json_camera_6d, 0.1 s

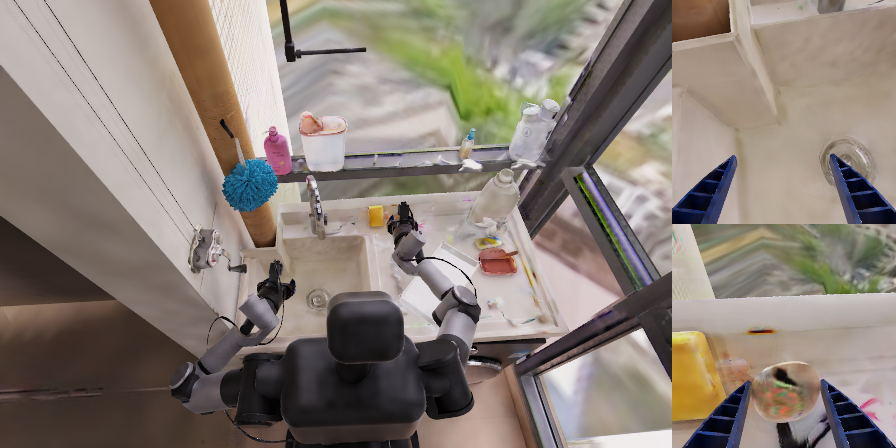R 272 -28 1505, 7 -44 90, 100 -2 -8, 55. L -207 217 1351, 10 -22 97, 99 8 -8, 73. Camera 1293, -3 -56 -83
{"right": {"position": [0.272, -0.028, 1.505], "rotation": [-0.052, -0.898, -0.437, 0.996, -0.017, -0.085], "gripper": 0.055}, "left": {"position": [-0.207, 0.217, 1.351], "rotation": [0.060, -0.971, -0.231, 0.994, 0.081, -0.080], "gripper": 0.073}}

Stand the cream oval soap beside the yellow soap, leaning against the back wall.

{"right": {"position": [0.271, -0.034, 1.529], "rotation": [-0.056, -0.898, -0.436, 0.996, -0.020, -0.086], "gripper": 0.014}, "left": {"position": [-0.207, 0.217, 1.351], "rotation": [0.059, -0.971, -0.230, 0.994, 0.079, -0.079], "gripper": 0.074}}
